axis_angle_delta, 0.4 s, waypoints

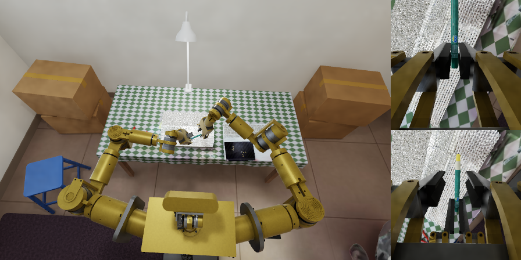R 531 -29 165, 25 15 -96, -86 -42 -29, 31. L 507 38 128, 41 -21 -89, -86 -42 -29, 9. Camera -122 -13 1330, 50 1 -86, 5 -100 1

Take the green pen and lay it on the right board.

right position: 0.0 0.0 0.0; rotation: 0.76 -0.01 0.65 0.2; gripper: 3.2
left position: -0.1 -0.6 2.1; rotation: 0.18 0.68 0.71 0.3; gripper: 0.0
